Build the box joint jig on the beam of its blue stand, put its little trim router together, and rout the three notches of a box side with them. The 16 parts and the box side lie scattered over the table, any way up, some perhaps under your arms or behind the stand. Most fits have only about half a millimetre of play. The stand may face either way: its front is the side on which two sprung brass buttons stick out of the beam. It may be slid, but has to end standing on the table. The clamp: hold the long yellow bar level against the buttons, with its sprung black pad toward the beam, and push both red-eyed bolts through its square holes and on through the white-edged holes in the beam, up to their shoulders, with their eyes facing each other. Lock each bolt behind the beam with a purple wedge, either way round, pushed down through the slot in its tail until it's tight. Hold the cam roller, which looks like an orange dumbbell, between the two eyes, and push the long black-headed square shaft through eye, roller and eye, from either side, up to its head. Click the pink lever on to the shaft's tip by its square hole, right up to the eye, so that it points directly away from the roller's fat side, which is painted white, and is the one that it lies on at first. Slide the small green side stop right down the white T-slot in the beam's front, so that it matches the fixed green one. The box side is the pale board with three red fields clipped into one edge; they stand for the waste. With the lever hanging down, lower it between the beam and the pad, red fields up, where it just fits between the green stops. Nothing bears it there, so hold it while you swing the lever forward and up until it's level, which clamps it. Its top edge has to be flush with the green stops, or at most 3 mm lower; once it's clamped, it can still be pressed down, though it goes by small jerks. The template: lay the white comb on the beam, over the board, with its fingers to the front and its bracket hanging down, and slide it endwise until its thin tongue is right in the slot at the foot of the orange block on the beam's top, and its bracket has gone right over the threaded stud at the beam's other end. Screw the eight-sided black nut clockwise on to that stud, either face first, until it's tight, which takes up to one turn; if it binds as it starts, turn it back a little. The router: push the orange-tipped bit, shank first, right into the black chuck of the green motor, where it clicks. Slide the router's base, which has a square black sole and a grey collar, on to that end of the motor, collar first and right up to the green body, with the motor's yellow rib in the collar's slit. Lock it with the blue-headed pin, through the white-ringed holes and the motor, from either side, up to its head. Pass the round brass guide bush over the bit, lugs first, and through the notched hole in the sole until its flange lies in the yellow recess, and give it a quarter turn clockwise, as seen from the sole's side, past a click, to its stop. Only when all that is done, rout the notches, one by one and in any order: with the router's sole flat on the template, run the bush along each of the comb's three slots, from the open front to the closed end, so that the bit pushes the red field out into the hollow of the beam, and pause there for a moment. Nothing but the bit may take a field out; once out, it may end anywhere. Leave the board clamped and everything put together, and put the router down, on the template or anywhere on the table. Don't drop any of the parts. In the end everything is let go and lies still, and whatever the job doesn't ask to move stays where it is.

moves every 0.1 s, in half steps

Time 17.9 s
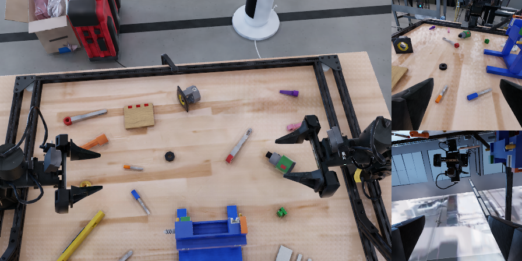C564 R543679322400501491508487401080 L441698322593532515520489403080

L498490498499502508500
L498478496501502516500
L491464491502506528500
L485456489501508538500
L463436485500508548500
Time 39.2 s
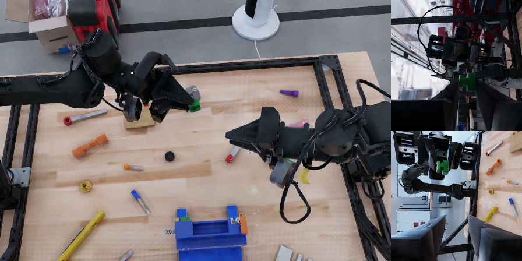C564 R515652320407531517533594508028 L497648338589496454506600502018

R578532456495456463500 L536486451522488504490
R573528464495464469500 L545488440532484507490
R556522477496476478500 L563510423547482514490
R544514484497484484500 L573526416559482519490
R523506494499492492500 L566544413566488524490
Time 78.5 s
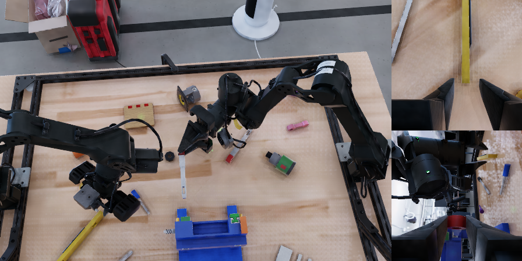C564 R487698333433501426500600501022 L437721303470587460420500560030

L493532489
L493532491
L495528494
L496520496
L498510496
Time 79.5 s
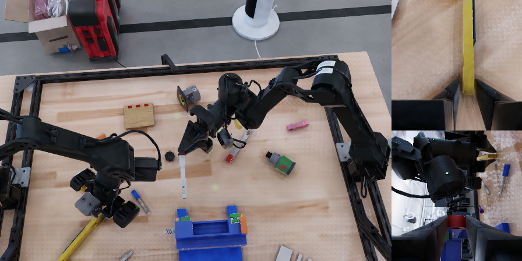C564 R487698333433501426500600501022 L436727301470586460420500560018

L500502500500500500483
L500500500500500500492
L500500500500500500492
L502500500500500500492
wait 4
L500482500
L502464500
L499444506506490501491
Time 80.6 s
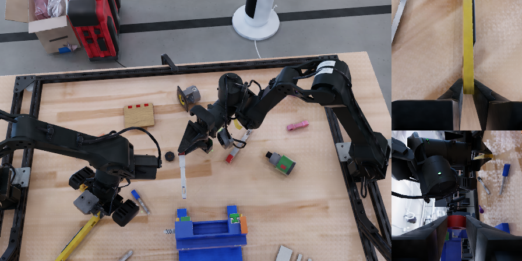C564 R487698333433501426500600501022 L436723302470586460419500559010

L499434514510478503491
L496444526519456508491
L495458536527442510491
L493468538531434511491
L493472540529434508491
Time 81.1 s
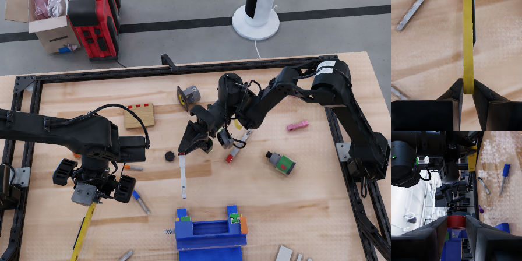C564 R487698333433501426500600501022 L436711309480592468403486519010

L491474537528432506491
L491472537526430506491
L489472537524430504491
L487474537522430502491
L487476535520430500491
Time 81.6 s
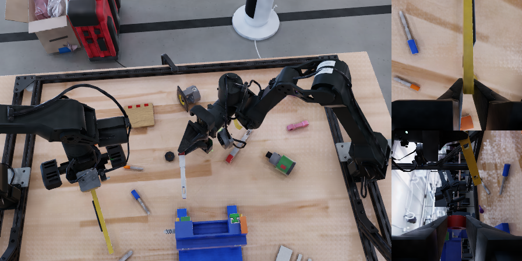C564 R487698333433501426500600501022 L433705318491597479409484463010

L489478531520430498491
L497480530518430496491
L504482526518430496491
L516486521517428491491
L529490518515428487491
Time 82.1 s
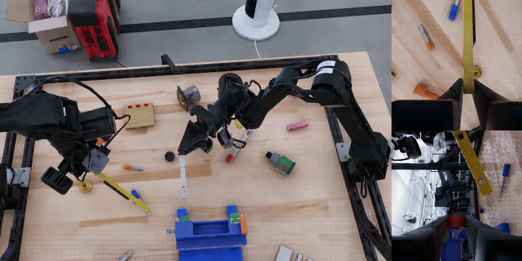C564 R487698333433501426500600501022 L434700326505600496453499412010

L562502497511434483491
L590512479508442481491
L604526453504460480491
L604536436500476482491
L597542420497486484491
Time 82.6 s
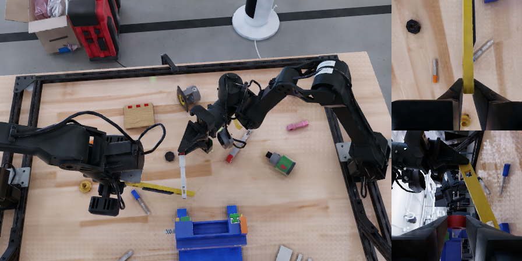C564 R487698333433501426500600501022 L456706315520598505489507401010

L590542413495486484491
L589524415494484477491
L597502418491484469491
L586466451493488467491
L568442484495490467491
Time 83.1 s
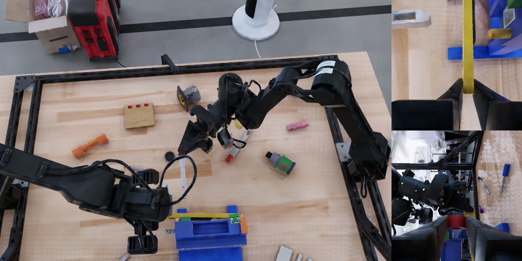C564 R487698333433501426500600501022 L477708298540592503502502400010

L548442500496492474491
L534456501498494482491
L516478499499498492491
L506492501
hold
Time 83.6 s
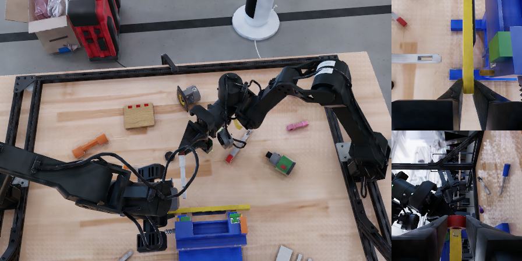C564 R487698333433501426500600501022 L483701298550587503505500400010

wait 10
L500498496
L501498492
L501498494
L501502494
L501502492
L501500494
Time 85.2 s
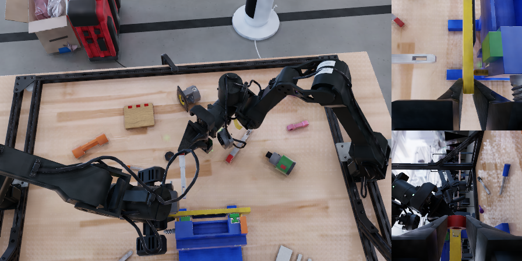C564 R487698333433501426500600501022 L483701296550587503505500400010

hold
hold
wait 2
R501498488500502502490
R500498476500504504490
R501498466
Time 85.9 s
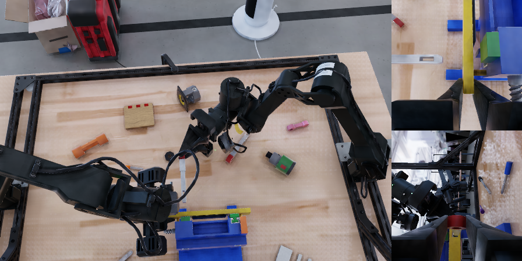C564 R487698330432500426499600501022 L483701296550587503505500400010

R503498466
R502500480
R501498494
hold
hold
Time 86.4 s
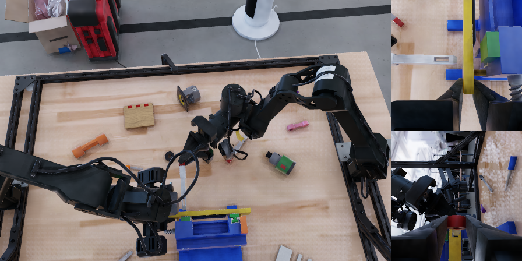C564 R487698326432500427499600501022 L483701296550587503505500400010

hold
hold
L502500502500498496491
hold
hold
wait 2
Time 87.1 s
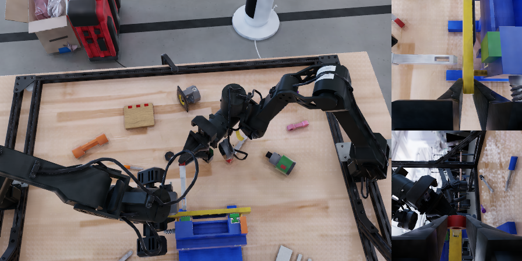C564 R487698326432500427499600501022 L483701296551586503506501400010

hold
hold
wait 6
R498500496
R499498490500500502490
R499498486
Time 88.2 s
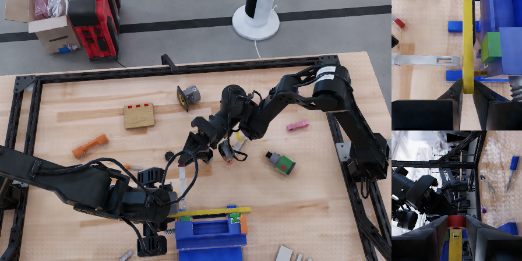C564 R487697325432499427498600501022 L484701296551586503506500400010

R501500484
R502502482
R502500480
R500500478
R502500478
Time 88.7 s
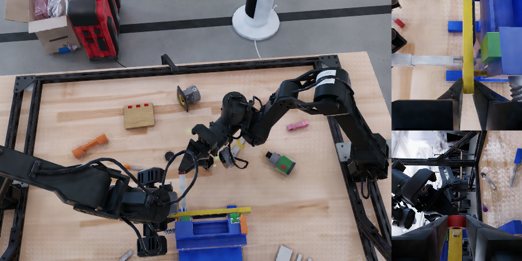C564 R487698320432499427498600501022 L484701296551586503506500400010

R502500482
R501500488
R499500492
R501500490
R501500490
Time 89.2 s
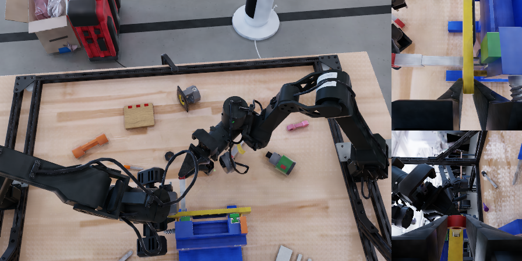C564 R488697317432499427498600501022 L484701296551586503506500400010

R501500488
R501502490
R501504488
R501502494
hold
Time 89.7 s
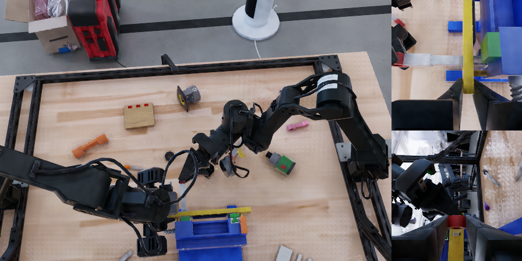C564 R488697315432499427498600501022 L484701296551586503506501400010

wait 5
R500500498
hold
R501500486
R502500476
R502500482
R498498496
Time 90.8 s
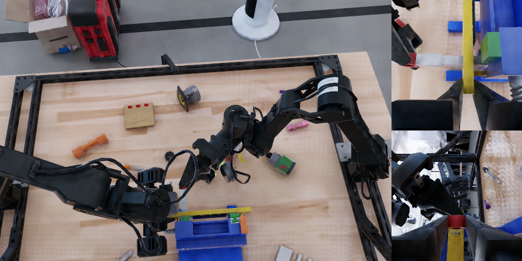C564 R488698312432499427498600501022 L484701296551586503506501400010

hold
hold
R501498490498500500509
R500498478
R501500470
R503500470
